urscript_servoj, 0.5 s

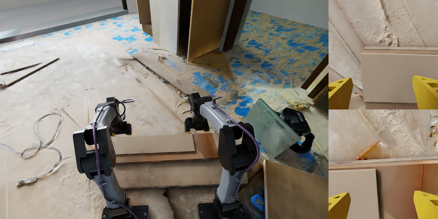R joints 10 105 85 -62 2 12, 367 -147 103, 14 -1 -99, -3 -100 0, 70. L joints 8 106 82 -59 0 6, 368 264 103, 13 2 -99, 5 -100 -2, 70. Camera -111 19 812, 67 0 -74, -4 -100 -3
servoj([0.1775, 1.8372, 1.4855, -1.0821, 0.0315, 0.2090]) # right
rq_move(63) # right
servoj([0.1374, 1.8490, 1.4321, -1.0211, -0.0040, 0.0986]) # left
rq_move(64) # left

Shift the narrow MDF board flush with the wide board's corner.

servoj([0.1440, 1.6891, 1.3650, -0.9506, 0.0375, 0.1439]) # right
rq_move(1) # right
servoj([0.2348, 1.7257, 1.3327, -0.8924, 0.0697, 0.2289]) # left
rq_move(0) # left
